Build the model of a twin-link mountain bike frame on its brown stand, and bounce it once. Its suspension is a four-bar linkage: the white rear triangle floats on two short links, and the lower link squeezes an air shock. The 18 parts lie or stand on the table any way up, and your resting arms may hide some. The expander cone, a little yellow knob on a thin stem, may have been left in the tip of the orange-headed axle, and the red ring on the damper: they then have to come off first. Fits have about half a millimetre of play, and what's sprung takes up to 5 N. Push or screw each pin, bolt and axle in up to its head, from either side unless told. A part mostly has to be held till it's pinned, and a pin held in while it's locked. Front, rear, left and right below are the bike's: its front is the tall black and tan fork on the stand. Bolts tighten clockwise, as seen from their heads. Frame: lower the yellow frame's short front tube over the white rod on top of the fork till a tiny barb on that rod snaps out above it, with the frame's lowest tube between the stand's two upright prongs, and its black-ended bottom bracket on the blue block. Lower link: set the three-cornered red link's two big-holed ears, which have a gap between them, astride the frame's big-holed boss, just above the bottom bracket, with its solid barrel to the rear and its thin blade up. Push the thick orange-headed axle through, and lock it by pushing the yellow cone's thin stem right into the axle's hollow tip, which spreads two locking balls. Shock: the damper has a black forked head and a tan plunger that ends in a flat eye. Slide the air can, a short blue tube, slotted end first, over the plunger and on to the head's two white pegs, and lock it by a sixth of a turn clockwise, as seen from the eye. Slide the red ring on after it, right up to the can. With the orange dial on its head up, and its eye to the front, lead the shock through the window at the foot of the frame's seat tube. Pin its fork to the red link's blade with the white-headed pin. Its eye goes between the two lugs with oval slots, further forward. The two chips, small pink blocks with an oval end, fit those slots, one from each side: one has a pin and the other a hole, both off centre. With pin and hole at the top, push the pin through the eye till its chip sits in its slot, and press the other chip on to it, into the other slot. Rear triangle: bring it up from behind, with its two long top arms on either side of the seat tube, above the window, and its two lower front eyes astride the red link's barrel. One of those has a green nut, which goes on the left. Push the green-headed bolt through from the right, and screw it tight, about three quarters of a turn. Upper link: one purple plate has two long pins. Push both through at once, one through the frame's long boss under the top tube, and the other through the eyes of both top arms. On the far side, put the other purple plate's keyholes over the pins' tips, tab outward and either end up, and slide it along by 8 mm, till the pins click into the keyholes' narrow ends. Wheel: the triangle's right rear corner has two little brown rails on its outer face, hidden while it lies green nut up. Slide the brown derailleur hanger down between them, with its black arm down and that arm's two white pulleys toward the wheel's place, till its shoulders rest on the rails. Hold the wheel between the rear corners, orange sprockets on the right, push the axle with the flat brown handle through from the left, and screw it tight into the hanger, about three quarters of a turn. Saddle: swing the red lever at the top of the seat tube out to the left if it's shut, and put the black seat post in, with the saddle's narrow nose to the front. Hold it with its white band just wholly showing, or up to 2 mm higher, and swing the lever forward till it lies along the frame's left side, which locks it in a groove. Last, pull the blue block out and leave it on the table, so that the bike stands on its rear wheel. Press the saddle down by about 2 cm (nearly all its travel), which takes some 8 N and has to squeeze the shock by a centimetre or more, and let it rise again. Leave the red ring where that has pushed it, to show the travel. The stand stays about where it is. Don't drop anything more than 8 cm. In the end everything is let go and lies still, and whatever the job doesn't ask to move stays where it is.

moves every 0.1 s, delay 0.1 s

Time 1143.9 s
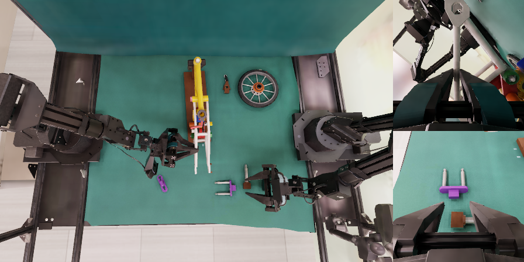C577 R546683238418558499499499600038 L503658267598518488495571570007

R499497495
R499498495
R499498496
R499498496
R499499497
